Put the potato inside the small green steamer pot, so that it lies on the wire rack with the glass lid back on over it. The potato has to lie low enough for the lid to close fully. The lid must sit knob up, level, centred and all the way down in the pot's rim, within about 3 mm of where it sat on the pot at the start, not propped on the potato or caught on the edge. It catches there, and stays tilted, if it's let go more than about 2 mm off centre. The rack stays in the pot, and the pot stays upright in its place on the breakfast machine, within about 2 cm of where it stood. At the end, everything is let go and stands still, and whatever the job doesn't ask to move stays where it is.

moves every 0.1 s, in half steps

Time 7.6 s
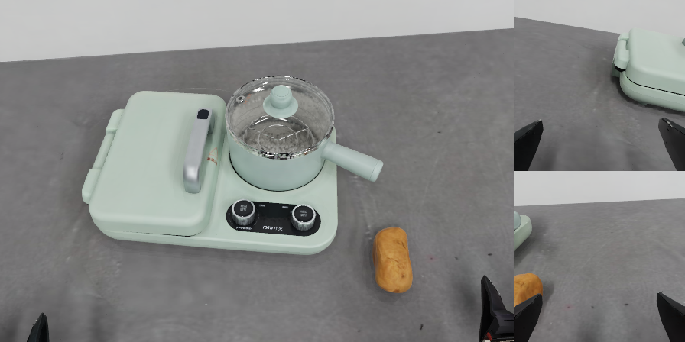C554 R578624301495527596600505504087 L429627287496526597598483509088

R498500500 L502494502
R496500502496500500500 L506490505498502502500
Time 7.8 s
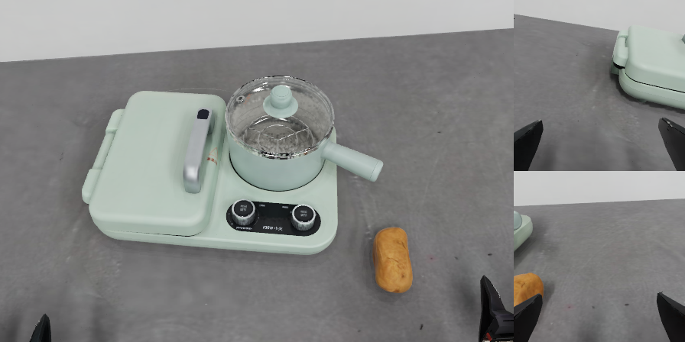C554 R578625301494528596600504505087 L429628287497528596598483508088

R486498503488502499500 L516462518498506504500
R480492504482504500500 L528432529497510506500
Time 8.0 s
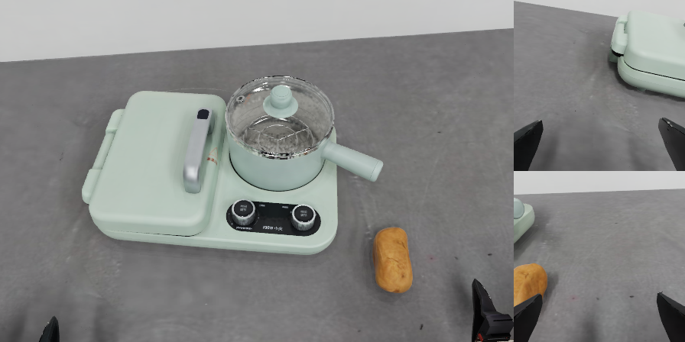C554 R575626301493534594600504506087 L432629288499534594599484506088

R490482505492506501500 L520422526508506503500
R491486505492506501500 L521422530508506505500
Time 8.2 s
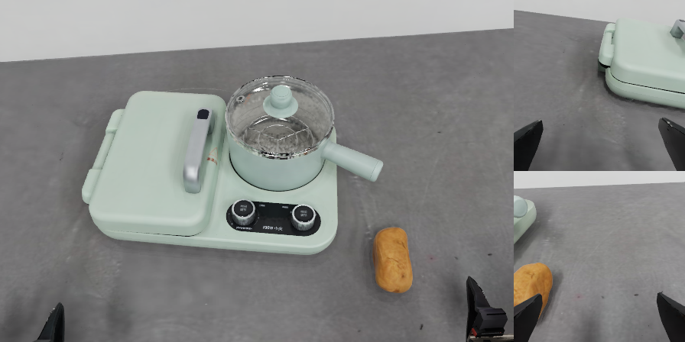C554 R574626301494538592600504505087 L434624290502534594599485504088

R481488506486506501500 L531428535499508506500
R475486508482506500500 L540412544501512506500
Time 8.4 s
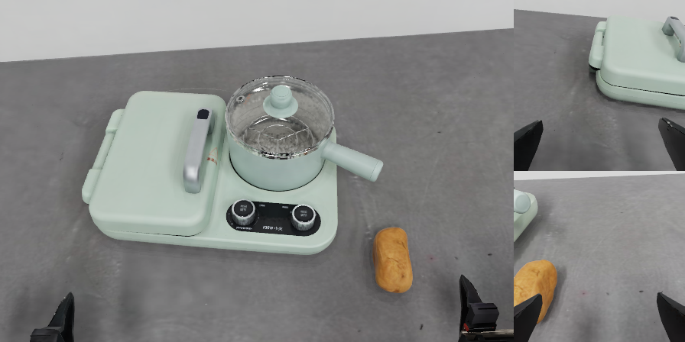C554 R571625302495543590600504504087 L438620293505537593599487500088

R489488507488506501500 L523430532506506505500
R490492505488506501500 L527438535504506504500
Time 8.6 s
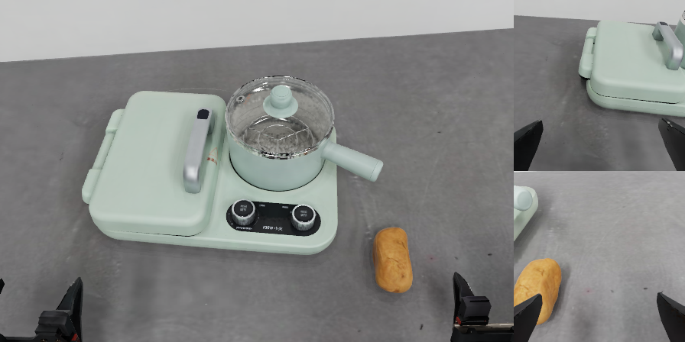C554 R570625302496547588600504503087 L440617296507539592599489497088

R481494506484504501500 L538436544500508504500
R475492508480506500500 L548428550500512504500
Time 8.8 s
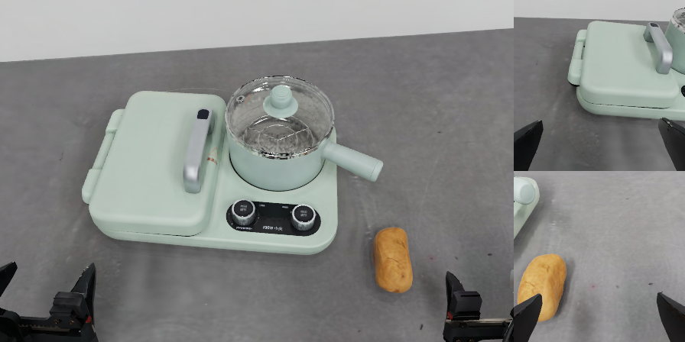C554 R567625303496553585600503503087 L445613299510541590599490494088

R486492505488506501500 L529442537502508504500
R486494505488506501500 L533450537502508504493
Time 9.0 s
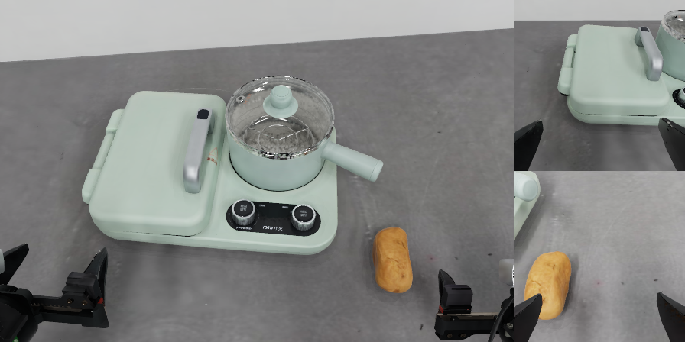C554 R566625303497557582600503501087 L448611302512543589599491491087

R479496506484506501500 L544450546497510506493
R473496508480506500500 L553444553497512506500
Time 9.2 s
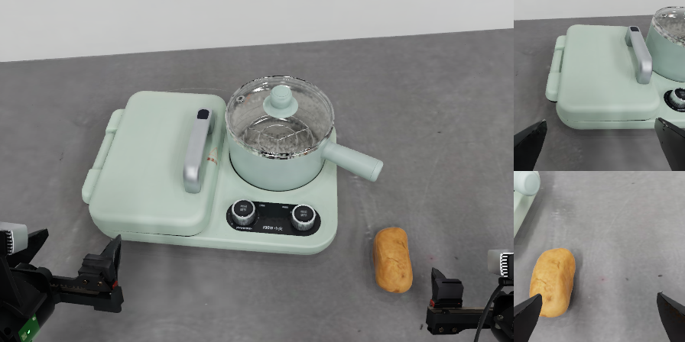C554 R563625304498562578600503500087 L453608306515547587599493487082

R486496505486506501500 L535452539502506502500
R486498505486506501500 L535458539502508502494
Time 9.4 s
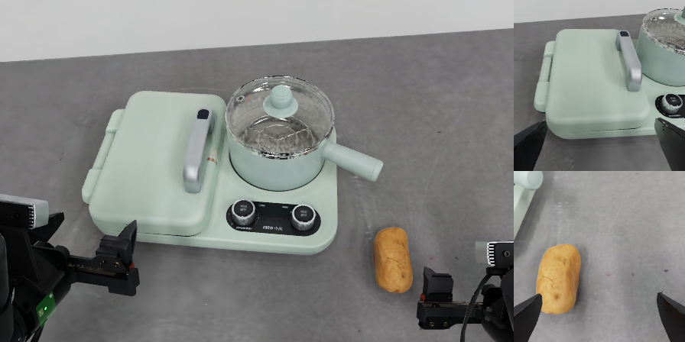C554 R561625304498566575600503499087 L456607309517548586599494484080

R479500506484504501500 L546458548498510504494
R475500508480504500500 L557454557497512506500
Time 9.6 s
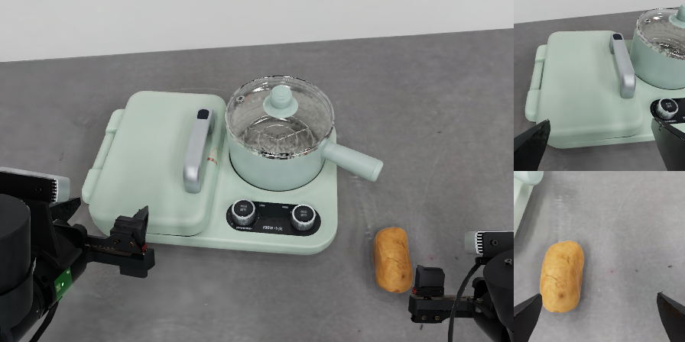C554 R559626305500571571600503498087 L461605314518551584598495482076

R482498504486504501500 L541462540500508504500
R482500502486504501500 L541468540500510502493
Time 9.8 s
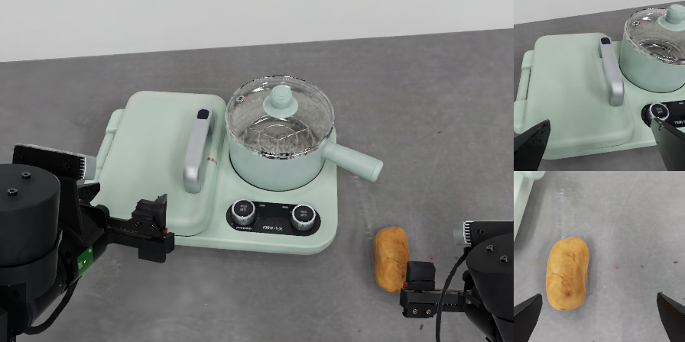C554 R558626305500574567600503497087 L465604317520553582598496479075

R478502504482504500500 L548466550498512504493
R473504506480504500500 L561464560496514504500
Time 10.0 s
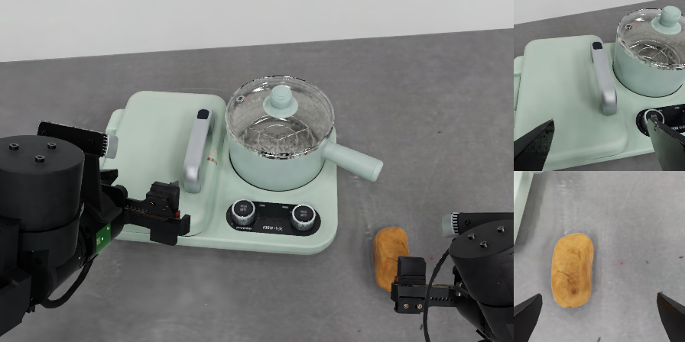C554 R555627306501578562600502496087 L469603322522556580597497475070

R482502504486502501500 L542470542500510502500
R482504502484502501500 L543476540498510502494
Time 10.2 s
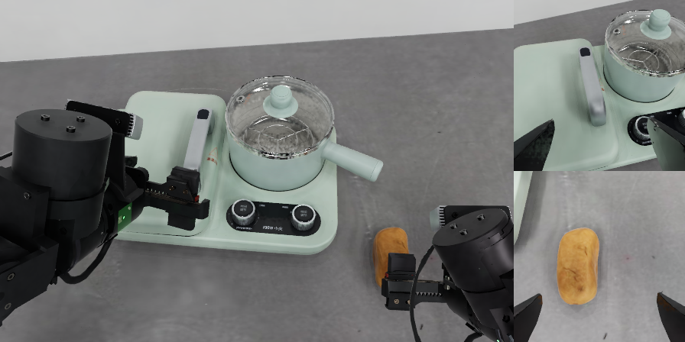C554 R554628306501581558600502496087 L473603325524558578596498472069

R478504504482504500500 L552474549498512504494
R473506506480504500500 L561474558496514504500
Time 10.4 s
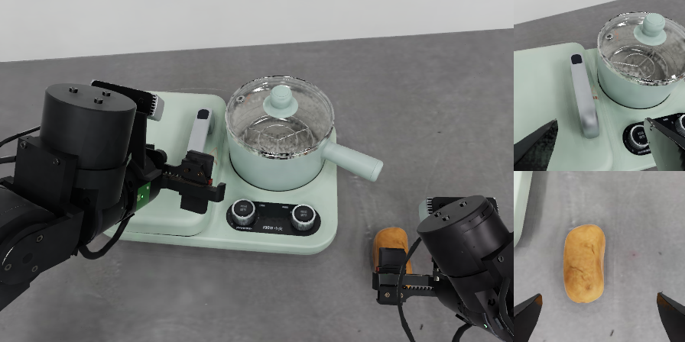C554 R551629306502585553600501495087 L478602330526560576595499469065

R482504502486504499500 L543478540498510504500
R484504503486504499500 L543480540498510504493
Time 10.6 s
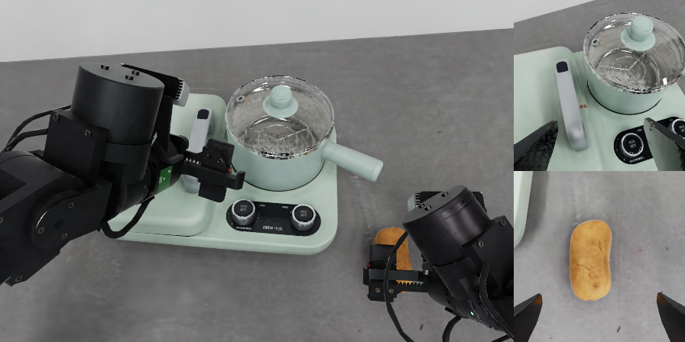C554 R549629307502587549600501494087 L482602333527563573594499465063

R484506503484504499500 L552478551498512504493
R480506504482502500500 L561480558496514504500
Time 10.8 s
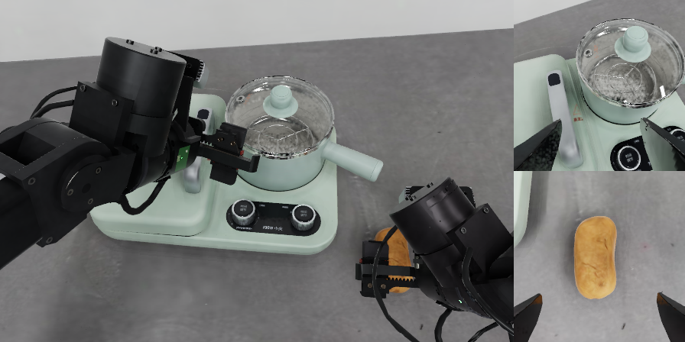C554 R548630307503590544600500493087 L487602338529565571593500463059

R488504503488502501500 L541484538496510502500
R492502501492502499500 L537484533498510502500
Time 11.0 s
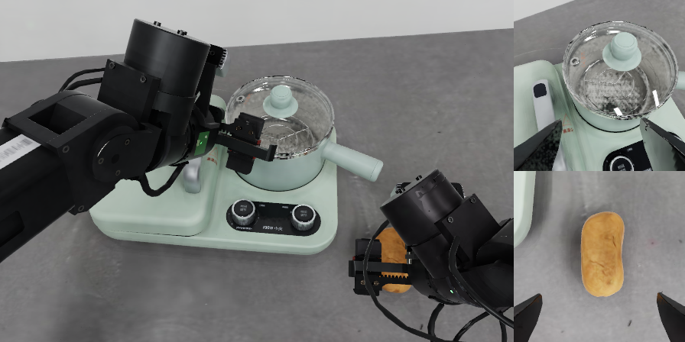C554 R546631307502591541600500493087 L491602340530567568591500459058

R494502501492502499500 L539480538498510502500
R492500503492502499500 L539482538498510502500
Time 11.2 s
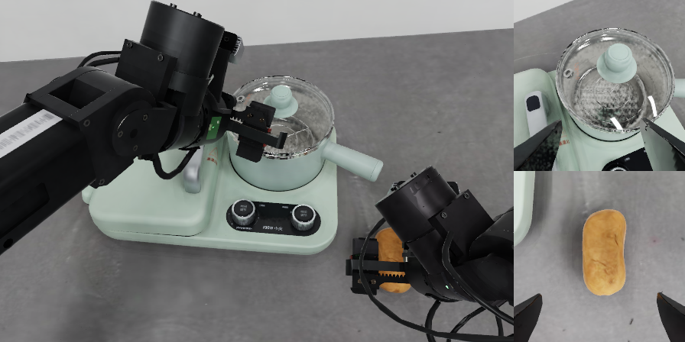C554 R545631307502592539600500493087 L494602344531568566590500457058

R494500503494502499500 L531486531498508502500
R498500502 L524486522
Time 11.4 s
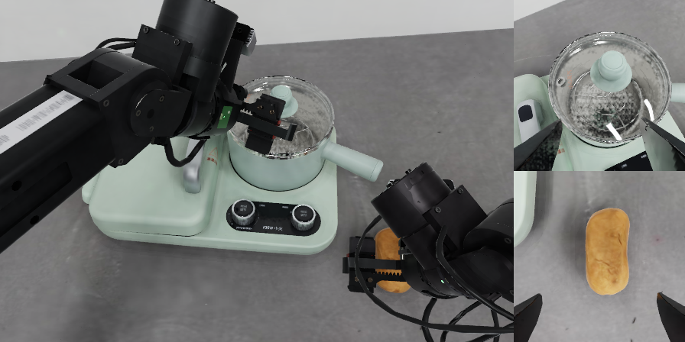C554 R545631307502593537600500493087 L496602346532570564589500455058

R498500502 L520486520502504500500
L518484520502504500500
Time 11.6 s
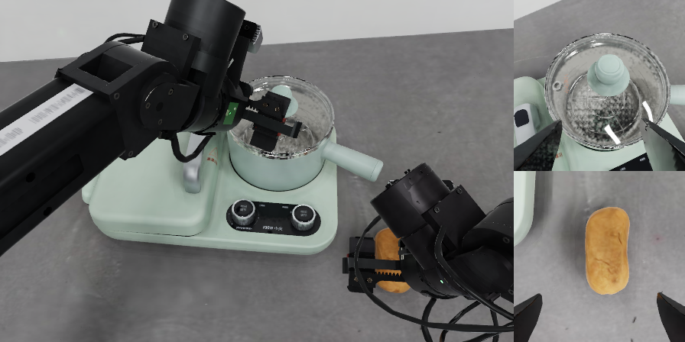C554 R545632307503593537600500493087 L498602347532570563589500455058

R500498504 L518484520502504500500
R500496504498502498500 L516486518502504500500
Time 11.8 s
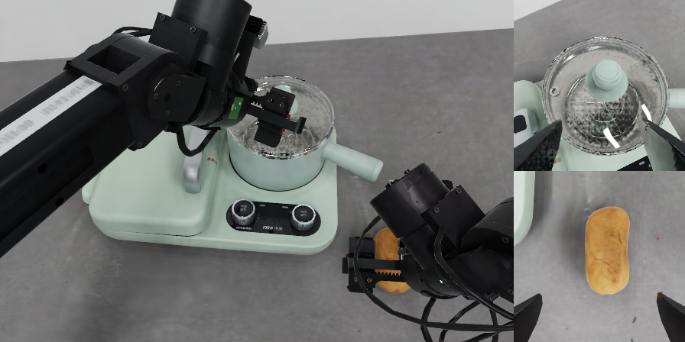C554 R545632307503593537600500493087 L499602348532571563589500454058

R500496504 L518486518502506500500
R500498502 L516484518
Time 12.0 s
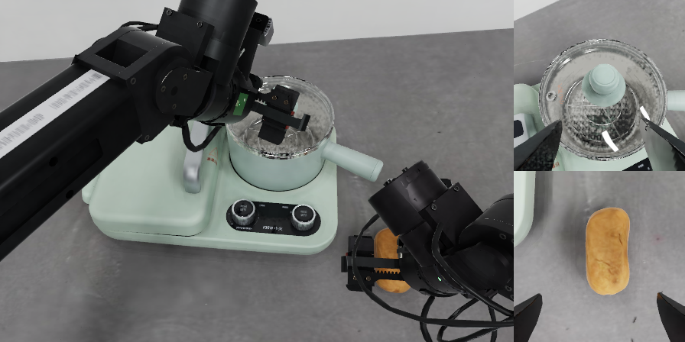C554 R545632307503593536600500493087 L500602349533571562588501453058

L513486515
L511486513502502500500
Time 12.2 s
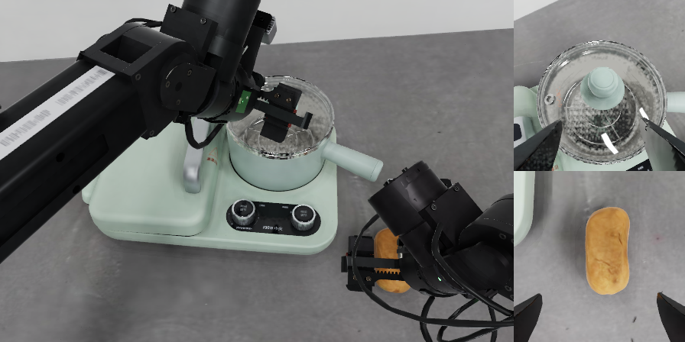C554 R545632307503593536600500492087 L501602350533572561588501452058

L509484511
L505486509
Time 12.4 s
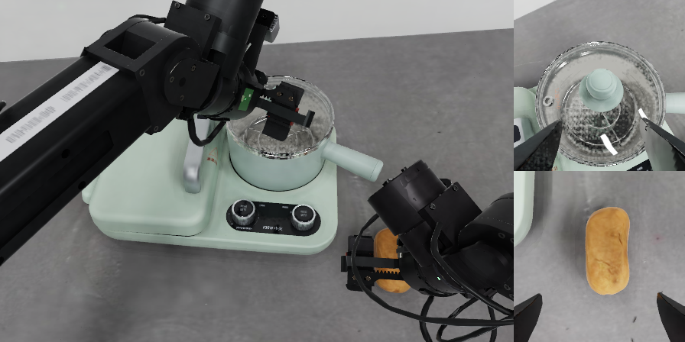C554 R545632307503593536600500492087 L501602350533572561588501452058

L505486509
L505484509
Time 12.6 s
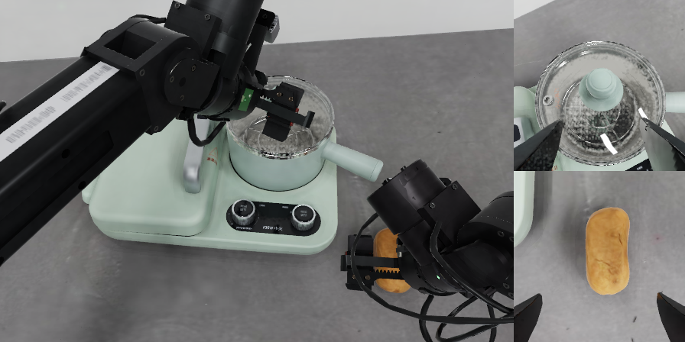C554 R545631307503593536600500492087 L501602350533572561588501452058

L505484509
L505484510
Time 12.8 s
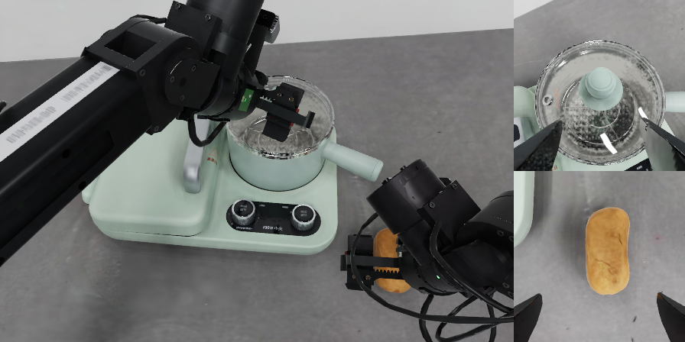C554 R545631307503593536600499492087 L501602350533573561588501452058

L505484510
L503486510
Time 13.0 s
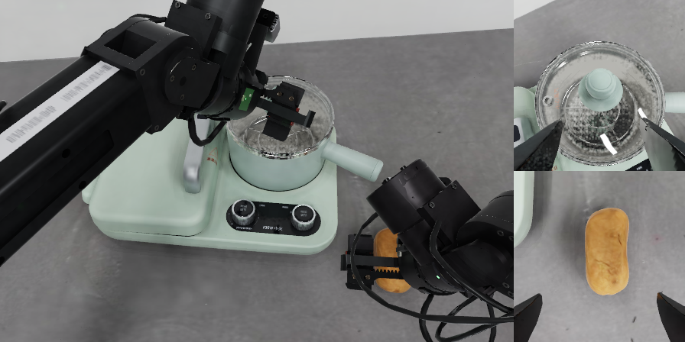C554 R545631307504593536600499492087 L501602350533572561588501452058

L503486510
L505486509
L505486509
L503486510
L503486510
L503486508
L505486509
L505486510
L503486510
L503486508
L505486509
L503486510
L503486510
L503486508
L505486509
L505486509
L503486510
R502504504 L505486512506502497500
R503506508 L509486517509502495500
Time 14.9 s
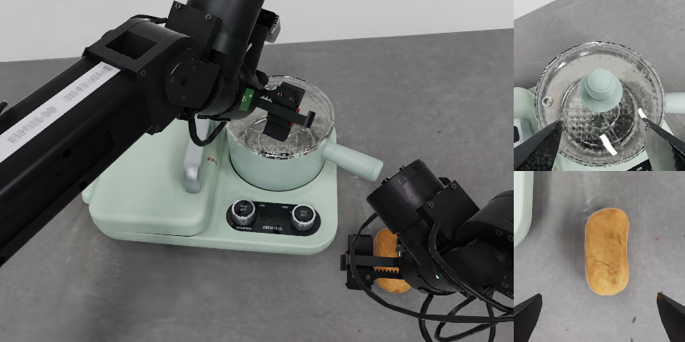C554 R545632308504593536600499492087 L502602350533572561587501452058

R508520523 L517490530515502491500
R511534535 L524492542521500488500
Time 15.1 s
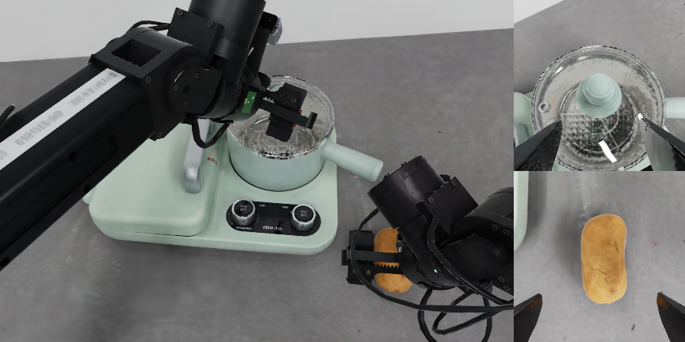C554 R546634310505593536600499491087 L503603352535569563587500451058

R506526525 L521488534519500490500
R500526520500496504493 L519492532513500493495
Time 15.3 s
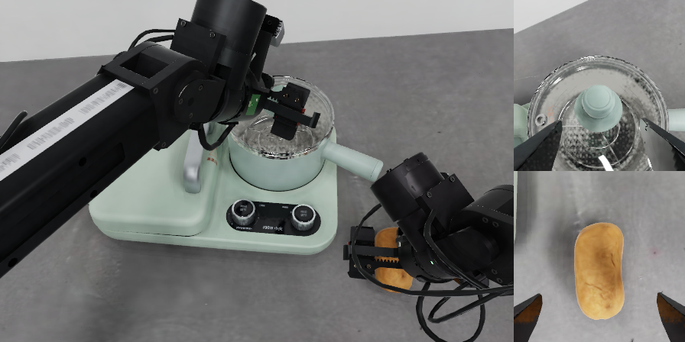C554 R547636313505593536600499490085 L504604354536566566587500451057

R502528520500498504493 L517498532508500497495
R502534518 L515504533506500497500
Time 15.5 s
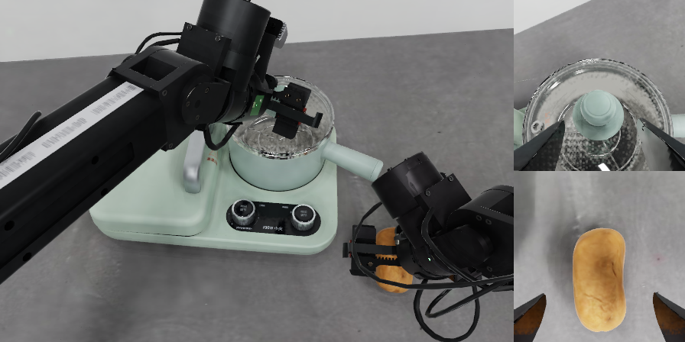C554 R547639315504593536600499490081 L505606356536566566587500451054

R501526514 L513498529506500497500
R499522510500496502494 L514492525506500497500
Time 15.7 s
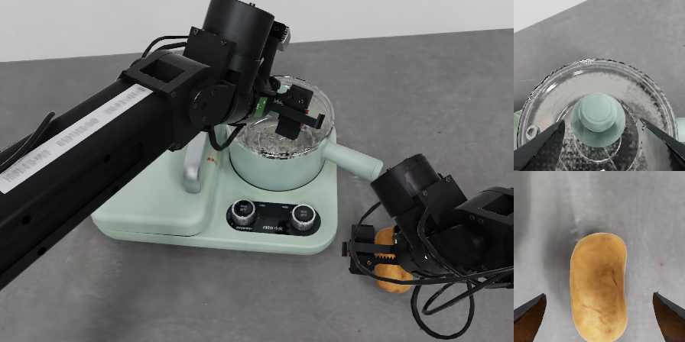C554 R548641316504593536600499490079 L506608358536566566587500451054

R497518508500496502494 L512490523506500497500
R497518506 L510494521506500497500
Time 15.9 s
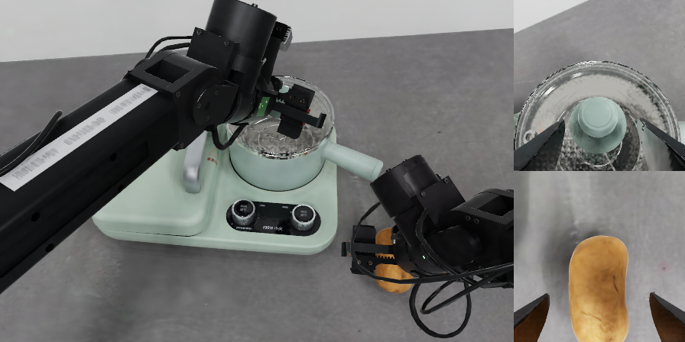C554 R548642317504593536600500491075 L507609358537566566587500451054

R497516506 L510494521506500497500
R500516504 L510494521506500497500
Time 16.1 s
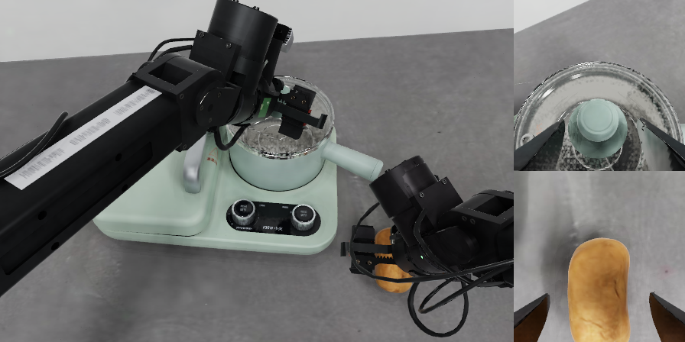C554 R548644317504593536600500491075 L507610359537565566587500451054

R498512502 L507492517506500499500
R498510500 L507488517506500497500
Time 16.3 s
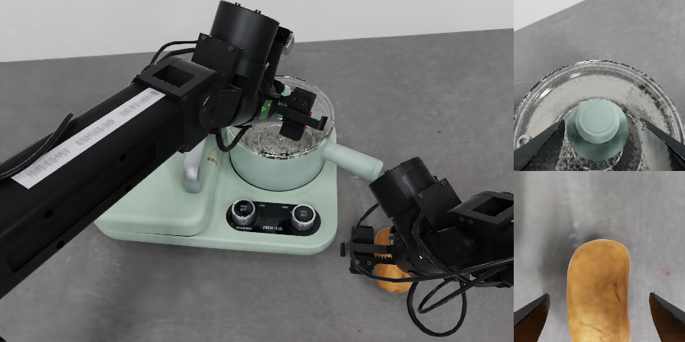C554 R548644318504593536600500491075 L508611360537565566587500451054

R498510500 L507488517506500497500
R498508500 L507488515
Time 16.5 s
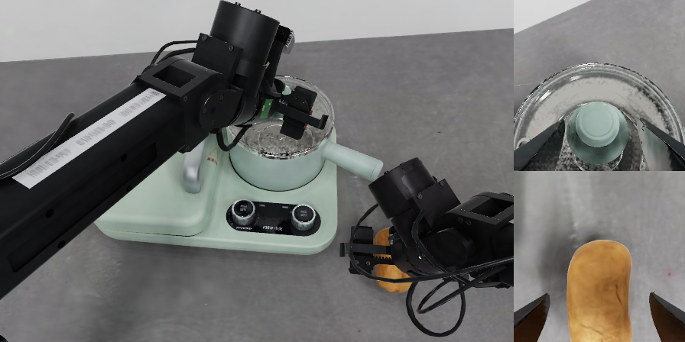C554 R548645318504593536600500491075 L508611360537565567587500451054

R498506500 L505488512
R498504498 L505486512
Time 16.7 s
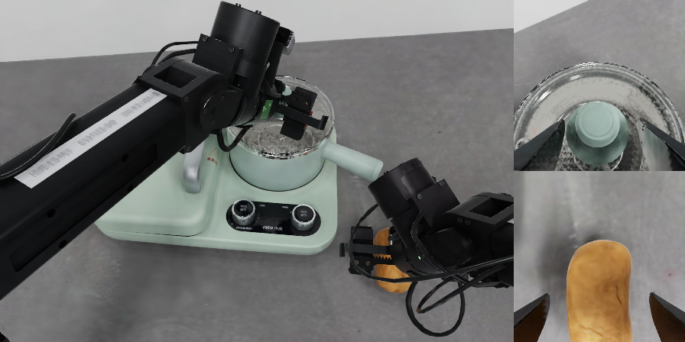C554 R548645318504593536600500491075 L508611360537565567587500451054

L505486512
R498504498 L505486512
L505484510
L505484512
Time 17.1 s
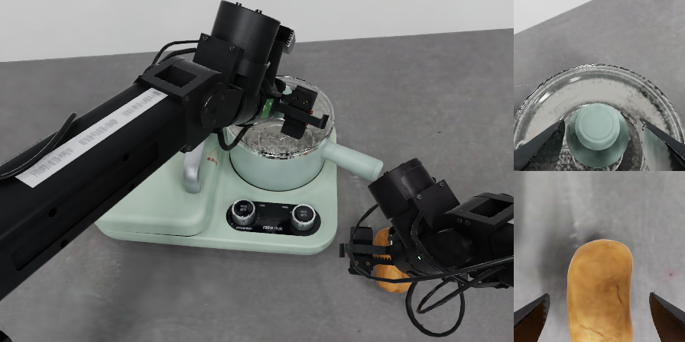C554 R547645318503593536600500491075 L508611360537564567587500452054

L503488508
L503490508
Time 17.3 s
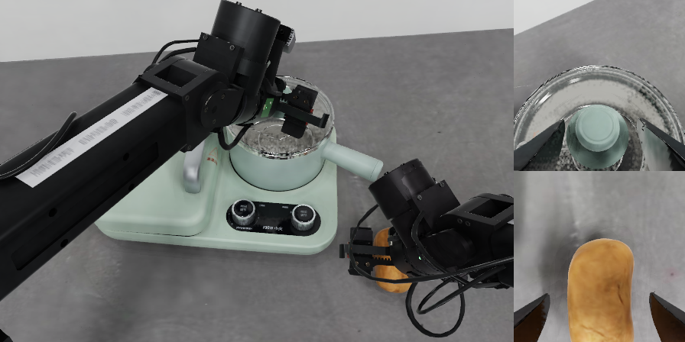C554 R547646318503593536600500492075 L508610361537564567587500452054

L503490506
L503490506
L503490508
L503490508
L503490506
L503490506
L501490506
L501490506
L503490506
L503490506
L501490506
L501490506
L501490506
L501490506
L503490506
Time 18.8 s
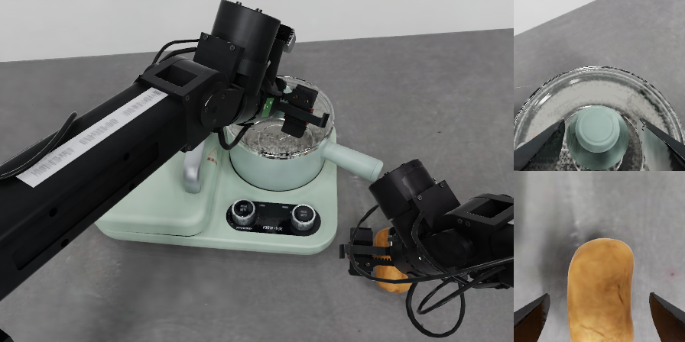C554 R547646318503593536600500492075 L508610361537564567587500452054

L503490506
L502494504
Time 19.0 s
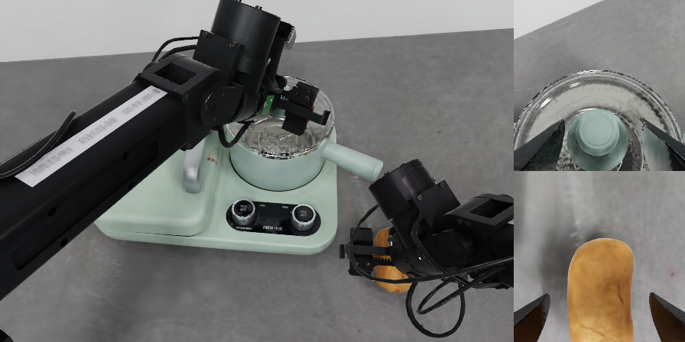C554 R547646318503593536600500492075 L508609361537563568587500452054

hold
hold
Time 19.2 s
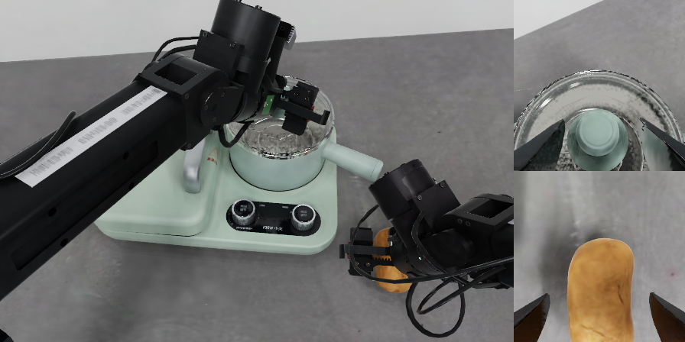C554 R547646318503593536600500492075 L508609361537563568587500452054

R500500500500500500490 L500498504500502500487
R500500500500500500490 L497498506500502500487
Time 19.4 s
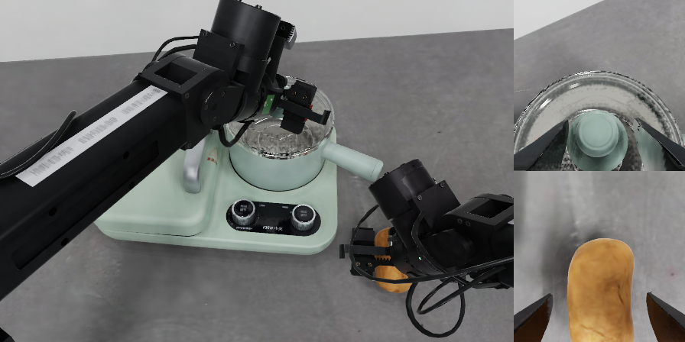C554 R547646318503593536600500492068 L509609361538563568587500451045

R500500500500500500460 L496500504500500500460
R500500500500500500460 L496502502500500502460
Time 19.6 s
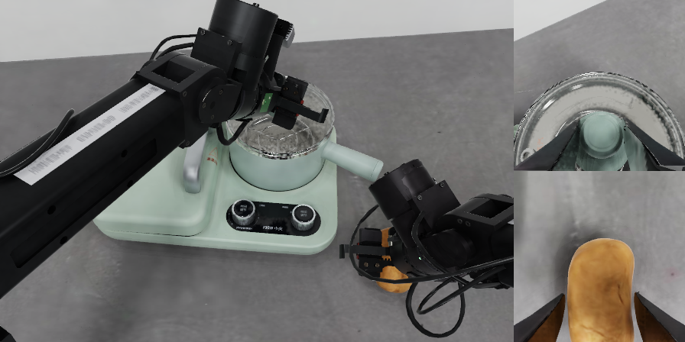C554 R547646318503593536600500492048 L508609362538563568587500451030

R500500500500500500460 L500500500500500500471
R502500500500500498460 L500502500500500500471
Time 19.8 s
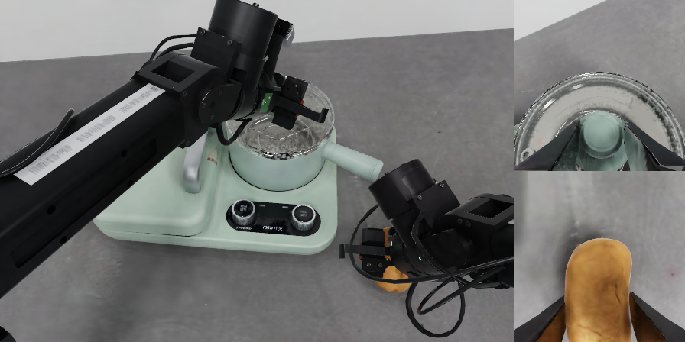C554 R547646318503593536600500492044 L508609362538563568587500451030

R502500500500500498460 L500502500500500500471
R502500500500500498460
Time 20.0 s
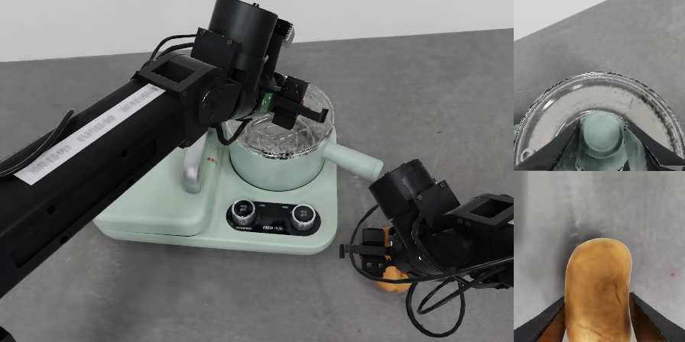C554 R547646318503593536600500492044 L508609362538563568587500451030

R500494500 L500496502
R502488500 L502492502
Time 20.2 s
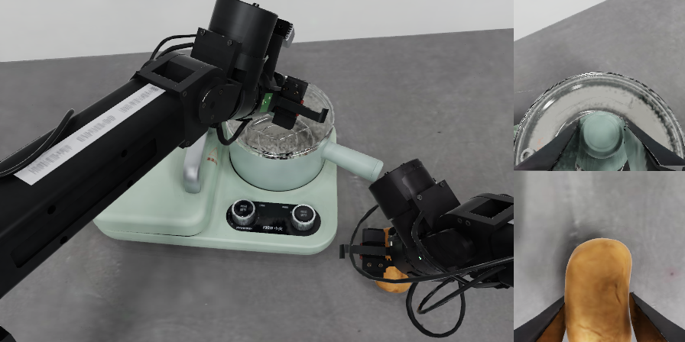C554 R548645317503593536600500492044 L508609362538563568587500451030

R502460502 L503474506500496502490
R500434504502498500490 L505456510500492500490
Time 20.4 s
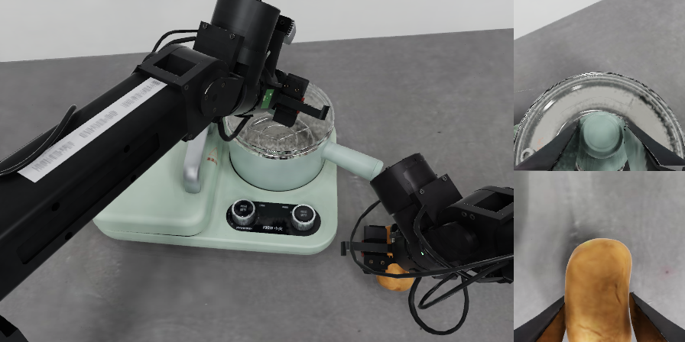C554 R547641318503593536600500492044 L508608362536565567588501452030

R497418506504492500490 L497450514502490498490
R498422502504486500490 L491448513504492498490
